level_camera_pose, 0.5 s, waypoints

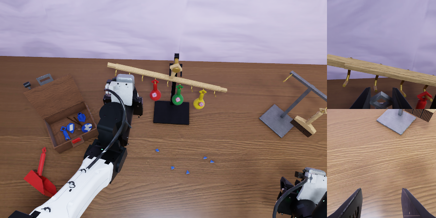R 360 665 132, 16 62 77, 98 0 -21, 38. L -90 575 395, 8 10 99, 100 1 -8, 24. Camera 849, 2 88 47, 100 -2 0
R590666283516562577598500479038 L477644349508510599600501492024

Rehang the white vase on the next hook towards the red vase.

L477649353505512599600500495018
